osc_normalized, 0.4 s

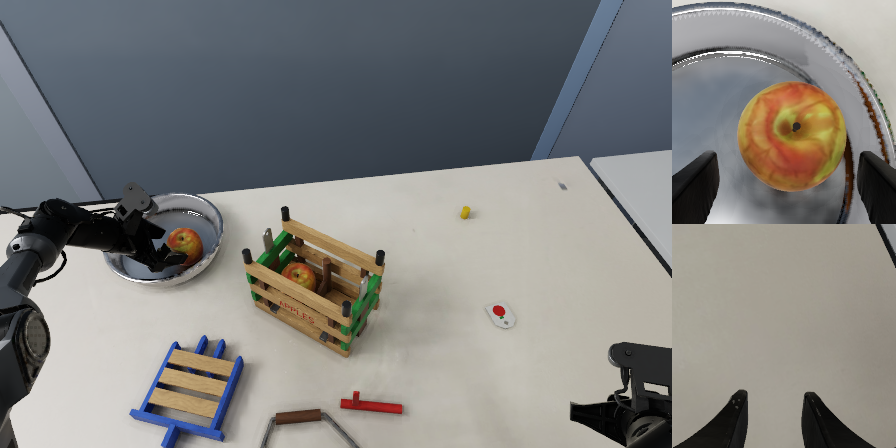R 145 -409 139, 39 -46 -79, -41 -86 30, 28. L 558 280 64, 38 -51 -77, -79 -61 1, 79. Camera 0 7 746, 65 -7 -76, -10 -99 0

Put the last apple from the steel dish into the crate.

[0.000, 0.000, 0.000, 0.000, 0.000, 0.000, 0.44, 0.015, -0.037, -0.064, 0.000, 0.000, 0.000, -0.60]
